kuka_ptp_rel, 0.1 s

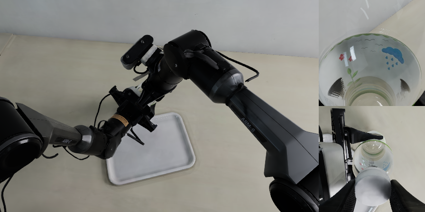R joints 42 111 -104 0 62 -18, 359 22 227, 35 30 -89, 84 -53 15, 39. L joints -37 116 -42 -22 -51 36, 409 60 112, 90 -33 -29, -43 -77 -46, 60. Camera -8 -33 702, 55 7 -83, 12 -99 0

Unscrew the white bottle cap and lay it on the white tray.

R: PTP_REL {A1 -0.10, A2 -0.58, A3 -0.57, A4 0.14, A5 1.36, A6 -0.02}
R: GRIP(0.0)
L: PTP_REL {A1 -0.02, A2 0.00, A3 0.00, A4 0.02, A5 0.00, A6 0.07}
L: GRIP(20.8)
